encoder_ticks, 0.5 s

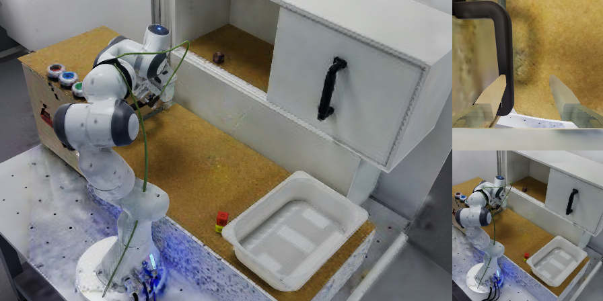R joints 16 -28 19 -135 21 114 70, 325 304 179, 1 23 -97, 4 -97 -23, 62. Camera -625 -895 1266, 58 49 -65, 68 -73 6
2234,1734,2259,508,2291,3349,2839,62

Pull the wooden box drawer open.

2250,1818,2309,495,2321,3461,2875,62
